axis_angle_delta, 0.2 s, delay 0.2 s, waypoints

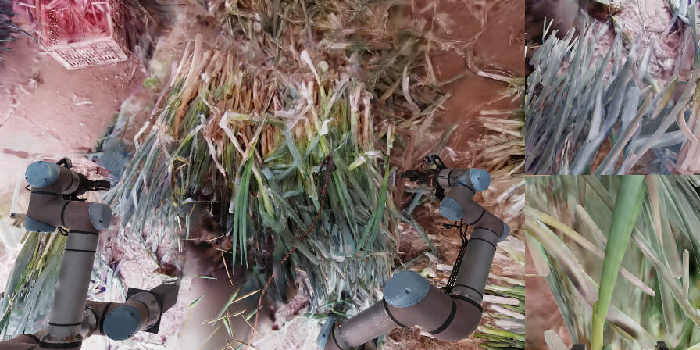R 732 -549 531, 11 43 -90, 8 89 44, 49. L 451 631 720, -1 0 -100, -26 97 1, 88. Camera 405 5 1937, 16 3 -99, 17 -99 0

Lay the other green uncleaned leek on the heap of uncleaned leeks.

right position: -0.9 1.0 -2.5; rotation: -0.03 0.36 0.93 0.1; gripper: 4.8
left position: 0.0 -0.1 0.0; rotation: -0.66 -0.74 0.13 0.3; gripper: 8.7
